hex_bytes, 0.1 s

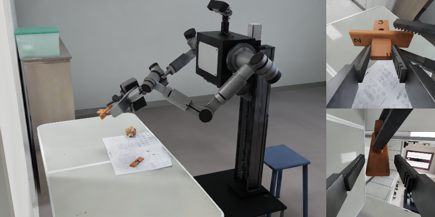R -257 622 1706, -82 36 -44, -31 -93 -18, 42. L -251 624 1668, -60 57 57, 48 -31 82, 27. Camera 864, 0 34 94, 100 0 0

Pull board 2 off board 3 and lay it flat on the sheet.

7FF8058067F77F67F99FC800800800800800800FFF
